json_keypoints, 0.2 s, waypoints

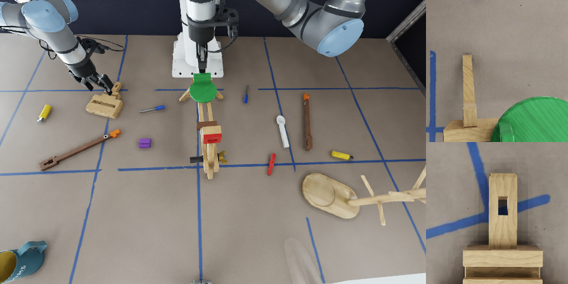R 275 -407 83, 0 -1 -100, 30 95 -1, 83. L 314 19 246, 0 1 -100, 100 0 0, 22. Camera 807 5 703, -41 7 -91, 6 100 5
{"right": {"points": [274.5, -406.2, 202.8, 259.7, -456.1, 83.1, 290.4, -358.0, 82.5]}, "left": {"points": [313.4, 17.8, 366.4, 334.6, 18.7, 246.5, 292.6, 18.6, 246.4]}}

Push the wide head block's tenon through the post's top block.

{"right": {"points": [248.4, -402.2, 157.7, 233.4, -452.0, 37.9, 264.3, -353.8, 37.4]}, "left": {"points": [313.4, 17.8, 366.5, 334.6, 18.6, 246.5, 292.7, 18.6, 246.4]}}
